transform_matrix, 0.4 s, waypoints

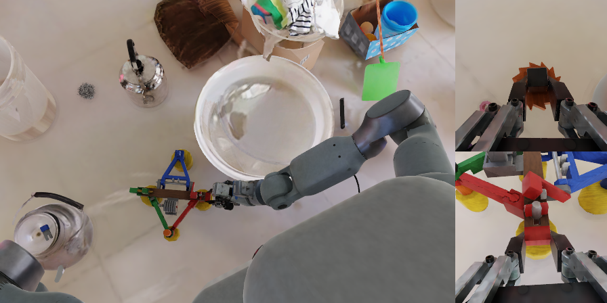R 316 44 103, 37 60 -71, 86 -51 1, 28. L 308 722 92, 47 56 -68, 77 -64 0, 22. Camera 110 68 1198, 28 -14 -95, -44 -90 0
right matrix: 0.352 0.862 0.366 0.316 0.618 -0.507 0.601 0.044 0.703 0.015 -0.711 0.103; gripper: 0.028
left matrix: 0.438 0.766 0.471 0.308 0.517 -0.643 0.565 0.722 0.735 -0.004 -0.678 0.092; gripper: 0.022

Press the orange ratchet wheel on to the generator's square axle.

right matrix: 0.353 0.859 0.371 0.315 0.619 -0.512 0.596 0.045 0.702 0.020 -0.712 0.104; gripper: 0.000
left matrix: 0.435 0.769 0.469 0.307 0.522 -0.639 0.565 0.723 0.734 -0.001 -0.679 0.094; gripper: 0.000
